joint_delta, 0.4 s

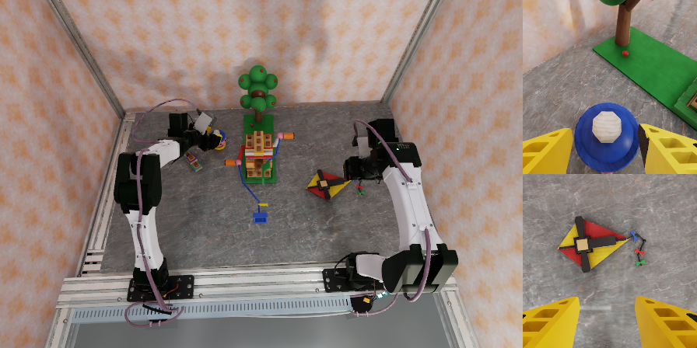R joints -3 70 75 -71 -1 -2, 267 -313 216, 39 0 -92, 0 -100 0, 45. L joints -4 123 83 2 30 21, 546 152 85, 61 -59 -53, -69 -72 1, 52. Camera -175 4 956, 52 -3 -85, -5 -100 0

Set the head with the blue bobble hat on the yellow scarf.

R500501501505500501499 L488517502539476477499
